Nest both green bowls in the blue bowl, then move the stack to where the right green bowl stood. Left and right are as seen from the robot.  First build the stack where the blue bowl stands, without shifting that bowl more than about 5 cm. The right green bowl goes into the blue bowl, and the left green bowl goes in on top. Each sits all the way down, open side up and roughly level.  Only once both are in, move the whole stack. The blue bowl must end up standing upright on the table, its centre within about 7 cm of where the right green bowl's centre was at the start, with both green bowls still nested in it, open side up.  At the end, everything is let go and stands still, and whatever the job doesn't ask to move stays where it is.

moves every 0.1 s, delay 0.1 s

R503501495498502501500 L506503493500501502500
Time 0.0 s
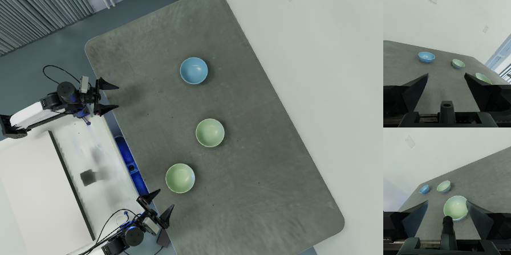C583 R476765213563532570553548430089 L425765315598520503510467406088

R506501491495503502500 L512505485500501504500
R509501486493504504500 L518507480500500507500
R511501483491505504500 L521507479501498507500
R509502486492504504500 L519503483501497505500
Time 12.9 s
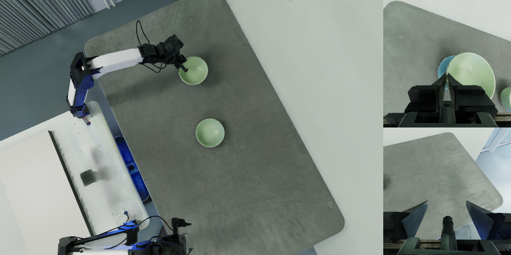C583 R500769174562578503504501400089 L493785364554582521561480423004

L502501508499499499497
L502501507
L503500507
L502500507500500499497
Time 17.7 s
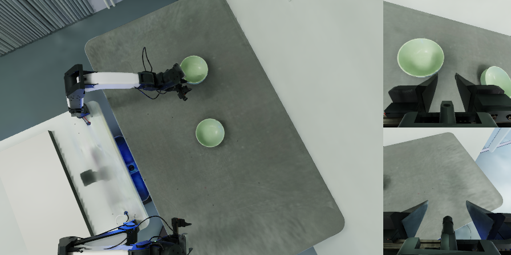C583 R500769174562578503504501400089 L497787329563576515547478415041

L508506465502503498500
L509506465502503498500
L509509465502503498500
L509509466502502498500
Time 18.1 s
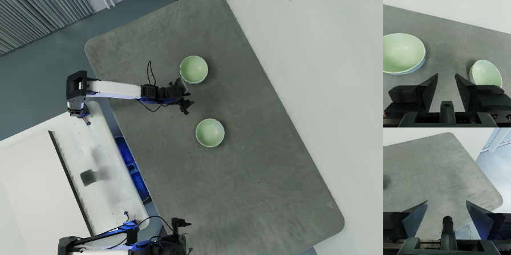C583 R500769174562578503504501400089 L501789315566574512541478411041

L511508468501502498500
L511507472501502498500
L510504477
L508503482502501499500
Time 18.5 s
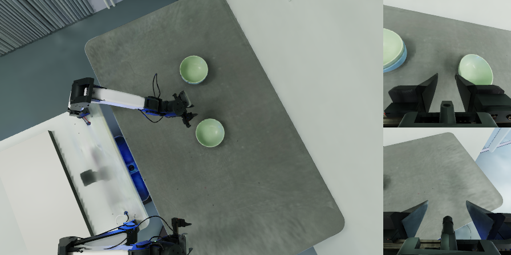C583 R500769174562578503504501400089 L505792303568572510536478409041

L506503486
L505504490501500499500
L504503492
L504502493
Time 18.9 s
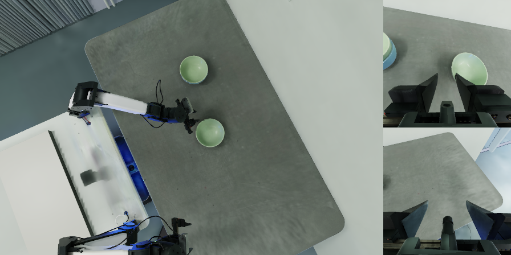C583 R500769174562578503504501400089 L507793298569571509534479408041

L504502494501500500500
L503503494
L502504494501500500500
L502503494
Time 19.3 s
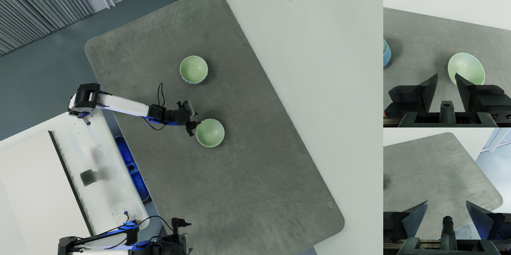C583 R500769174562578503504501400089 L508793295570571509533479408041

L502502497
hold
hold
hold
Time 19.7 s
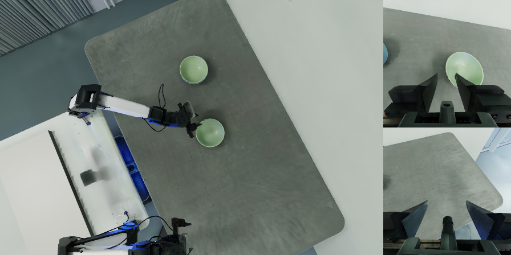C583 R500769174562578503504501400089 L509793294570571508532479408041

hold
hold
hold
hold
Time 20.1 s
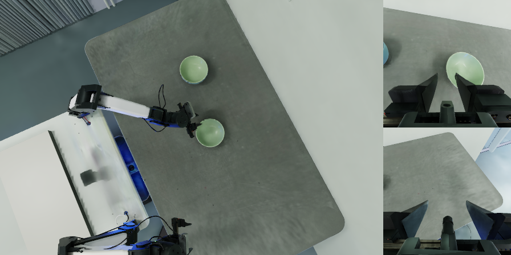C583 R500769174562578503504501400089 L509794295570571509533479408041

hold
L504505501
L508508501
L512513503
L515513504
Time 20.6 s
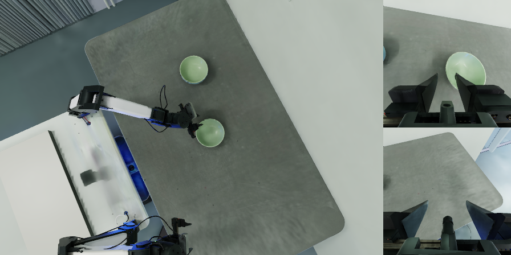C583 R500769174562578503504501400089 L511797295570571510534479408041

L515512504
L514511503
L511507502
L507505502
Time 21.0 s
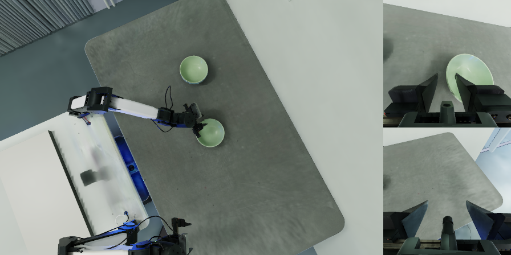C583 R500769174562578503504501400089 L516801296570571510535479409041

L504502501500501499460
L502501500500501499460
L501500500500501500473
L500501500500501500494
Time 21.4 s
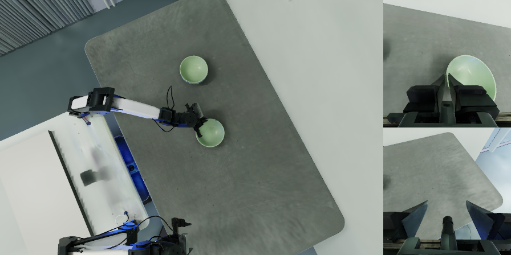C583 R500769174562578503504501400089 L517802296570571510534479408004

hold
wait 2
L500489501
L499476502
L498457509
